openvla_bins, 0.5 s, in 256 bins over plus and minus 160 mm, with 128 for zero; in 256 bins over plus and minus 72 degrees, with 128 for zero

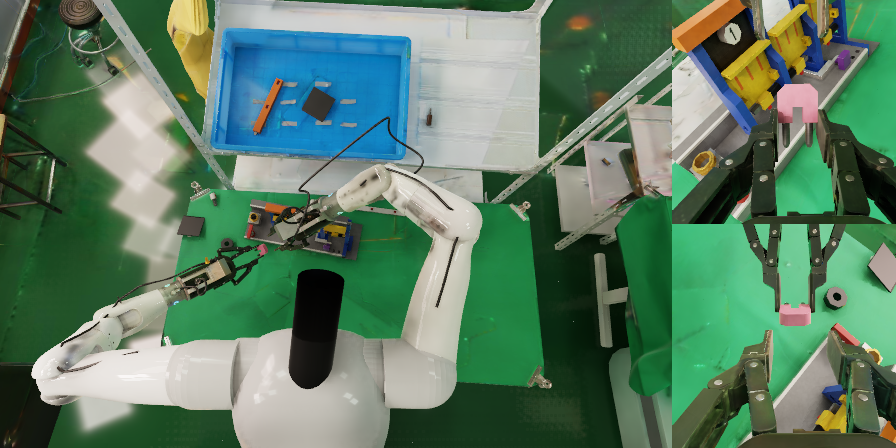R -181 52 1187, -69 38 61, -47 -88 3, 42. L -241 87 1225, 76 -38 53, 46 89 -1, 29. Camera 1347, 1 -30 -95

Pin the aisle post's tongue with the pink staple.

124 131 131 128 128 128 113 128 128 128 128 128 128 0
